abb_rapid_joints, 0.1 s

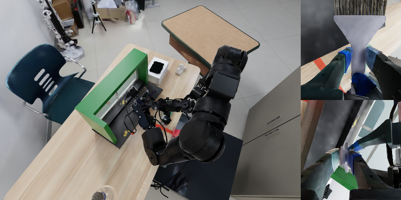R joints 1 32 -70 100 -68 11 -55, 244 -45 125, 88 15 -44, 36 39 85, 10. L joints -26 -10 44 83 -55 15 63, 278 -62 131, 14 -59 -79, -38 -77 51, 20. Camera 66 328 902, 22 -45 -87, -90 -44 0
T_ROB_R: MoveAbsJ [0.8,31.8,-70.0,100.5,-68.1,10.9,-55.0], vmax, fine, tool0;
T_ROB_R: g_MoveTo 9.7;
T_ROB_L: MoveAbsJ [-26.2,-10.2,43.8,83.3,-54.5,14.5,63.2], vmax, fine, tool0;
T_ROB_L: g_MoveTo 19.7;

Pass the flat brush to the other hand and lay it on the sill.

T_ROB_R: MoveAbsJ [0.8,31.8,-70.0,100.5,-68.2,10.9,-55.0], vmax, fine, tool0;
T_ROB_R: g_MoveTo 33.8;
T_ROB_L: MoveAbsJ [-26.1,-10.2,43.8,83.4,-54.4,14.5,63.2], vmax, fine, tool0;
T_ROB_L: g_MoveTo 4.8;
